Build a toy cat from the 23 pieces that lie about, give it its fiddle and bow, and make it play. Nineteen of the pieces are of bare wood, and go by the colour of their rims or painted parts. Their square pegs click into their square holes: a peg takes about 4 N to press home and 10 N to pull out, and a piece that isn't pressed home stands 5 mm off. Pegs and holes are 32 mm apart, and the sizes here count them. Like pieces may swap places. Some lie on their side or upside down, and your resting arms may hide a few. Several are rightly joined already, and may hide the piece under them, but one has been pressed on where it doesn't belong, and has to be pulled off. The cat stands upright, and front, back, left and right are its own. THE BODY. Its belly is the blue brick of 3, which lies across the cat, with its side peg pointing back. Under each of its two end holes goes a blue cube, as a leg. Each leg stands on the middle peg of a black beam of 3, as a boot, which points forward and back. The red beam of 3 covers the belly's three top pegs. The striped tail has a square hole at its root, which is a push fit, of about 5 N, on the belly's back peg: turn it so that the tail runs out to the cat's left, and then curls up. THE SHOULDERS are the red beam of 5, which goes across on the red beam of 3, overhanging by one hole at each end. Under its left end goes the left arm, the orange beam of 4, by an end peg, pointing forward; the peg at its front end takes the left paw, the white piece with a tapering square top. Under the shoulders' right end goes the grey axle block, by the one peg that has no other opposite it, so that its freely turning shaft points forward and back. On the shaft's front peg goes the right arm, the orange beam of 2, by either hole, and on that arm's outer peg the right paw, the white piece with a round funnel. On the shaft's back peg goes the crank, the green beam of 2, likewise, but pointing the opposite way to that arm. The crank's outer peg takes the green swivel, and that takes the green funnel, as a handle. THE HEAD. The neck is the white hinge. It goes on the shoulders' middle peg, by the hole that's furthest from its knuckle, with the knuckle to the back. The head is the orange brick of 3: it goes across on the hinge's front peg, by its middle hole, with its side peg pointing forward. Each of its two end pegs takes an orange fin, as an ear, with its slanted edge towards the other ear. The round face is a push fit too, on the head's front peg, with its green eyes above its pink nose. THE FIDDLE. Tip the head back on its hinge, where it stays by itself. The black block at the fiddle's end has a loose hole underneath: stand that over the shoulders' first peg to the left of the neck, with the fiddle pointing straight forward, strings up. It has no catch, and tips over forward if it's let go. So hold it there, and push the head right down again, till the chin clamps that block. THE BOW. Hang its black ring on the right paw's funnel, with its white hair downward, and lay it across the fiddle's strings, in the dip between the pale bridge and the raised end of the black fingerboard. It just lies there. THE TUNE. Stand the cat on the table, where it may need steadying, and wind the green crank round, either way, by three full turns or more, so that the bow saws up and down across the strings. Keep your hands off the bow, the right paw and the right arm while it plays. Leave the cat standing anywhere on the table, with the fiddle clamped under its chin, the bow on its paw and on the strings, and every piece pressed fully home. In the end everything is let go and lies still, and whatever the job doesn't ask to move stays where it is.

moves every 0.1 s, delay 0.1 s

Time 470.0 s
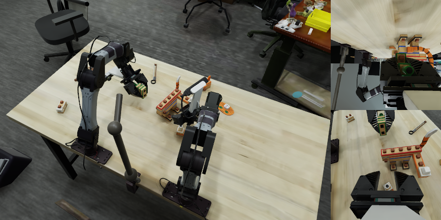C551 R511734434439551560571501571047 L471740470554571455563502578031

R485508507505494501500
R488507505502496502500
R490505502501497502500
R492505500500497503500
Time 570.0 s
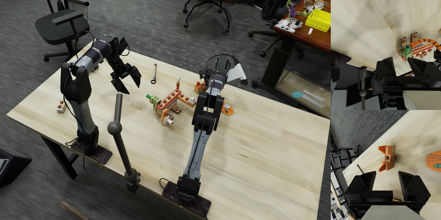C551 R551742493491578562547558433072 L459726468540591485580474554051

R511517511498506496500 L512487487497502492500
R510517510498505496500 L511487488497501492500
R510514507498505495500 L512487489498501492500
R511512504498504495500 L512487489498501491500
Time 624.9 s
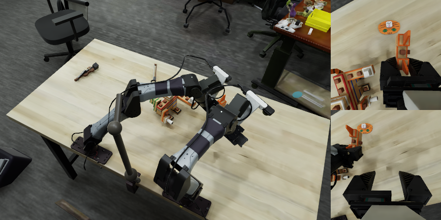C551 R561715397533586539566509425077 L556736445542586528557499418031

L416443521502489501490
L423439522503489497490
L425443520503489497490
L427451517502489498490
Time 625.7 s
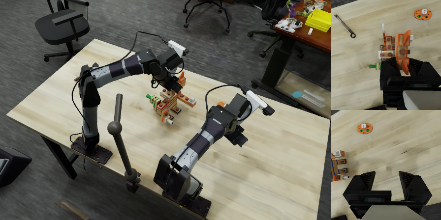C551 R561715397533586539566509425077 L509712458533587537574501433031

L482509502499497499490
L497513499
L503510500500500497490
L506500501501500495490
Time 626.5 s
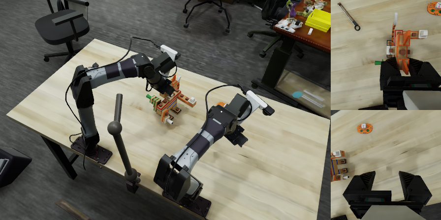C551 R561715397533586539566509425077 L502720460529588537577502437031

L502488497501501496490
L501488497500501496490
L500488498500501496490
L500488498500501497490
L501488497500501497490
L500488497501501497490
L500488497501501497490
L500488497501501497490
L500488498500500497490
L500488498501500497490
L500488498501500497490
L500488498501500497490
L499488499500500497490
L499488499501500497490
L499489499500500497490
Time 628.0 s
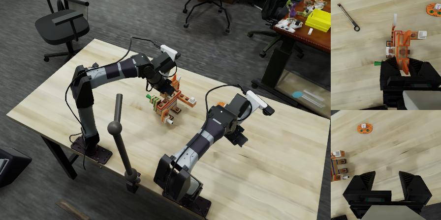C551 R561715397533586539566509425077 L503720460530588538577501437031

L500491498
L500492499
L501492498
L500492498
L501492498
L500492498
L501492498
L501494498
L501495498
L501497498
L501499499
L501500499500500497490
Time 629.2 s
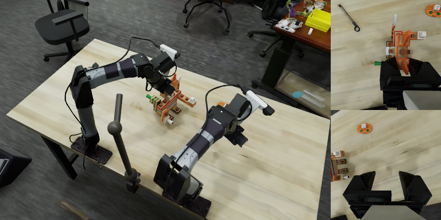C551 R561715397533586539566509425077 L503720460530588538577501437031

L501500499500500497490
L502499498501500497490
L503499499501500496490
L502497499501500497490
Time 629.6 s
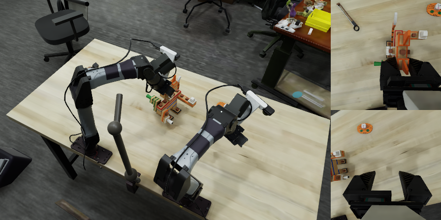C551 R561715397533586539566509425077 L503722460530588538578501437031

L501496500
L501495500
L501496500
L500496500
L500496500
L500496500
L500496500
L500496500
L500496500
L500496499
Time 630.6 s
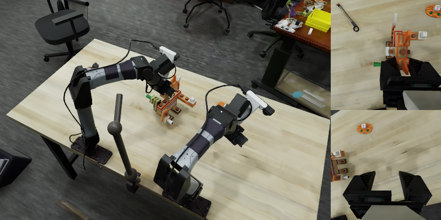C551 R561715397533586539566509425077 L503722461531587538578500437031

L500497499
hold
hold
hold
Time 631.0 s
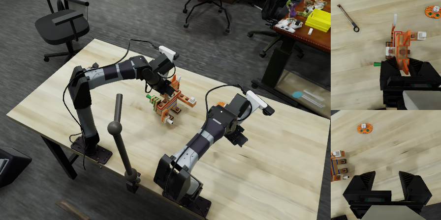C551 R561715397533586539566509425077 L503721461532586539578499437031

hold
L501501500
L502502499
L502503499
L502504499499500501490
L501506499
L501507499
L501509499498500503490
L501510499498500503490
L502509499498500503490
L502509499498501503490
L502509499498501503490
L502509499498501503490
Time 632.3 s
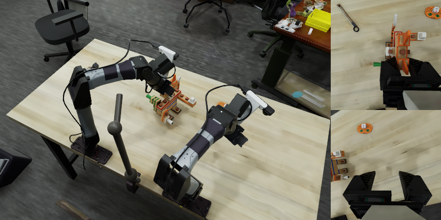C551 R561715397533586539566509425077 L503721460532587538578499438031

L502510499498501503490
L502509499498501503490
L502509499498501503490
L502509499498501503490
L501509499498501503490
L501509499498501503490
L501509499499501503490
L501508500499501503490
L501508500499501503490
L501508500499500503490
L501508500499500503490
L501508500499501503490
L501508500499501503490
L501508500499501503490
L501508500499500503490
L501508500
L501506500
L500505499
L500505500
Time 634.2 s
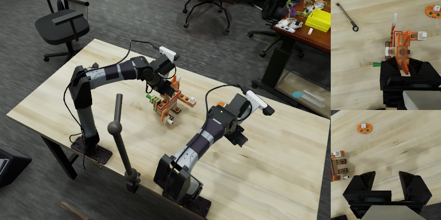C551 R561715397533586539566509425077 L503722460532587538578499438031

L500505500
L500505499
L500499500
L500493500500500501490
L500488500
L501483500500500499490
L501488500
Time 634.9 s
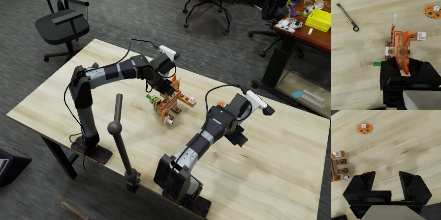C551 R561715397533586539566509425077 L503720460532587538578499438031

L500495499
L499502498
L499504498
L500506498
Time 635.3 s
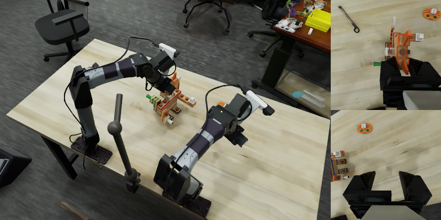C551 R561715397533586539566509425077 L503718461532586539578498438031

L500508498
L500509497500500500490
L501507498
L501503498
L502498500
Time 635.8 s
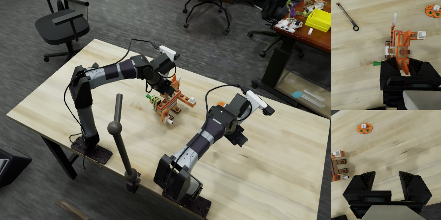C551 R561715397533586539566509425077 L503721460531587538578499437031

L502497500
L501498499
L501498499
hold
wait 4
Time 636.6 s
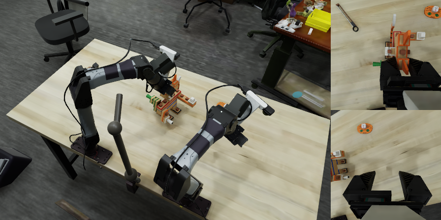C551 R561715397533586539566509425077 L504721460532587538578499437031

hold
L499498500
L499497500
L499497501
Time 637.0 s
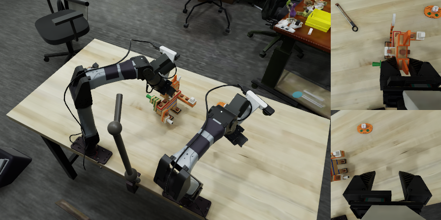C551 R561715397533586539566509425077 L504721460532587538578498437031

L499497501
L499498500
L499498500
L499498501
L499497501
L499497501
L499497501
L499498501
L499497501
L499497501
L499498501
L499499501
L498500501500500501490
L498501501
L498502502
L498504502500500502490
L498506502
L498508501499501503490
L498509502499500504490
L499508502499500503490
L499508501499500503490
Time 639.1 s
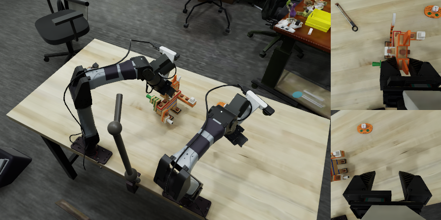C551 R561715397533586539566509425077 L504721460532587538578498437031

L499508502499501503490
L499508502499501503490
L499508501499501503490
L499508500499501503490
L499508501499501503490
L499508501499500503490
L499508501499500503490
L499508501499501503490
L499508502499501503490
L499508501499501503490
L499508501499501503490
L499508501499501503490
L499508501499500503490
L500508500499501503490
L499508501499501503490
L499508502499500503490
L499508501499500503490
L499508501499501503490
L499508501499501503490
L499508502499500503490
L499508501499500503490
L499508501499500503490
L499508501499501503490
L499501501499500502490
L499495501
L500489500500500500490
L501483500
L501487500
L500492500
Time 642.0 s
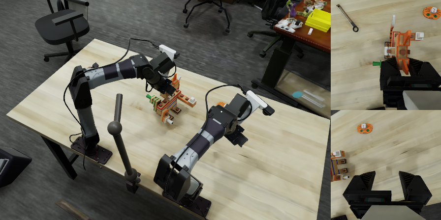C551 R561715397533586539566509425077 L504718460533586538578498438031

L499500500
L498505500
L498506501
L498508501
L498508501500500501490
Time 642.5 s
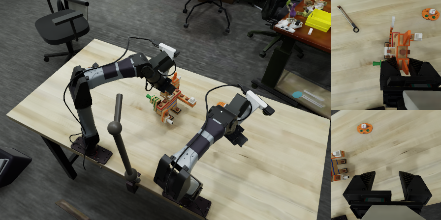C551 R561715397533586539566509425077 L504718460533586538578498438031

L499506502
L500503502
L500499502
L500499502
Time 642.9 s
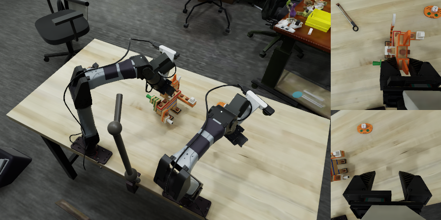C551 R561715397533586539566509425077 L503720460532587538578498438031

L499499502
L499499502
L499499502
L499499501
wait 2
L498499502
L499499502
hold
L499499501
L498499502
L498499502
L498499502
L498500502
L498500501
L499500502
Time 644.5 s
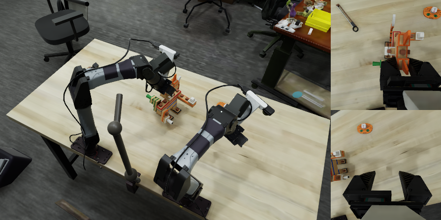C551 R561715397533586539566509425077 L503720460533587538578498438031

L499499502
L499499502
L499499502
L499499502
L499499502
L499499502
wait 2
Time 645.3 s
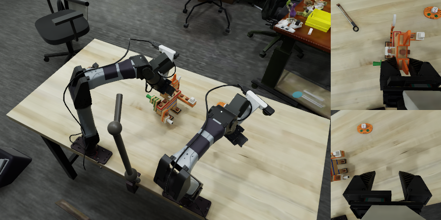C551 R561715397533586539566509425077 L503720460532587538578498438031

hold
hold
L501500499
L501502499
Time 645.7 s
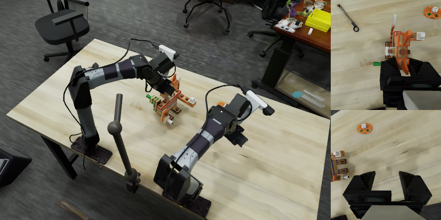C551 R561715397533586539566509425077 L503720460532586538578499437031

L501503499500500501490
L501504499
L501506499499500502490
L501508499
L501510499499500503490
L501512499498500503490
L501511499498500503490
L501511499498500503490
L501511499498500503490
L501511499498500503490
L501511499498500503490
L501511499498500503490
L501509499499500503490
L500505499
L500502499
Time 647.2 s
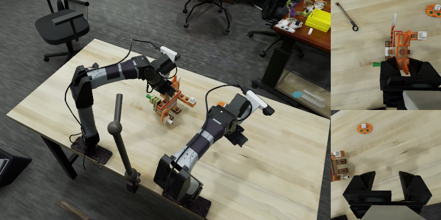C551 R561715397533586539566509425077 L504722460531588537578500437031

L499502499
L499502499
L499502500
L499502500
L499502499
L499502499
L499502499
L499502500
L499502499
L499502499
L499502499
L499502500
L499502499
L499502499
L499502500
L499502500
L499497500
L500491499500500500490
L500486500
L501481500
L501485500
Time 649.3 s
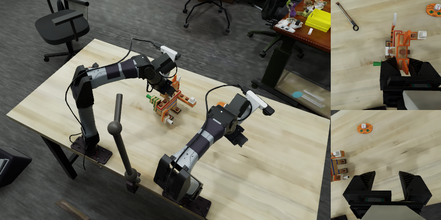C551 R561715397533586539566509425077 L503721460530588537578500437031

L500492499
L498500498500500500490
L499502498501500499490
L499503498
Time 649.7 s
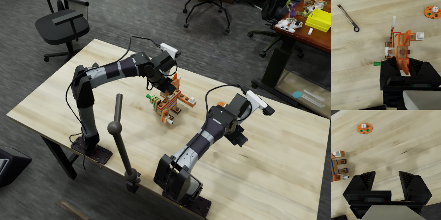C551 R561715397533586539566509425077 L504719460530588537578500437031

L499504499
L500498500502500497490
L502495500502500496490
L501493500502500496490
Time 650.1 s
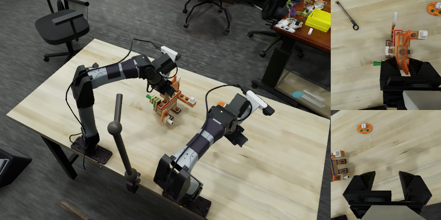C551 R561715397533586539566509425077 L503722460529588537578500437031

L500491499502500496490
L500490499502500496490
L500490499502500496490
L500489499502500496490
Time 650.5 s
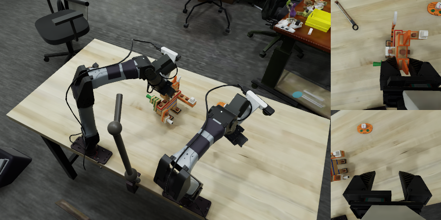C551 R561715397533586539566509425077 L503723460529588537578500437031

L500489499502500496490
L500488499502500496490
L500488499502500496490
L500488499502500496490
L500488499502500496490
L500488499502500496490
L500490499502500496490
L500493500
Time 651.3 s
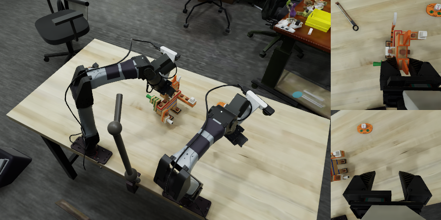C551 R561715397533586539566509425077 L503721460531587538578499437031

L501498500
hold
hold
hold
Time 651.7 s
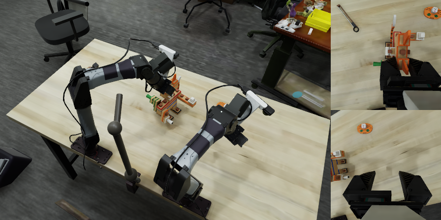C551 R561715397533586539566509425077 L503720460533586538578498437031

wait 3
L500502499
L500502499
L500503499
L501502500
hold
hold
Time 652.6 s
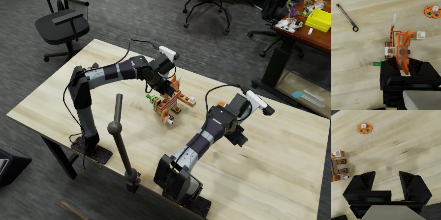C551 R561715397533586539566509425077 L503721460532587538578499437031

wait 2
L500501500
L500503500
L500504501500500501490
L499504501
L500504501500500502490
